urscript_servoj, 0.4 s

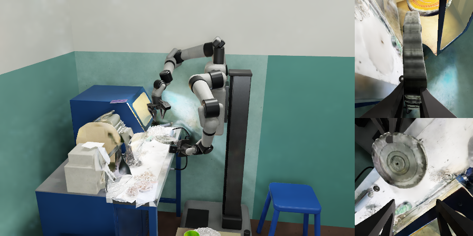R joints -78 9 -81 -108 -1 46 -73, 310 135 218, -6 1 -100, 72 70 -4, 48. L joints 9 85 -69 -119 106 -33 -59, 221 146 72, 75 -66 2, -18 -19 96, 17. Camera -17 1792 834, 12 -93 -34, -99 -13 0
servoj([-1.3563, 0.1564, -1.4180, -1.8919, -0.0118, 0.7969, -1.2688]) # right
rq_move(119) # right
servoj([0.1540, 1.4748, -1.2060, -2.0697, 1.8469, -0.5840, -1.0271]) # left
rq_move(207) # left

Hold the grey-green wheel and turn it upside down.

servoj([-1.2309, 0.1373, -1.2947, -1.7811, 0.1039, 0.8205, -1.3123]) # right
rq_move(116) # right
servoj([0.0364, 1.6496, -1.1647, -2.0284, 1.6432, -0.5707, -1.0722]) # left
rq_move(255) # left
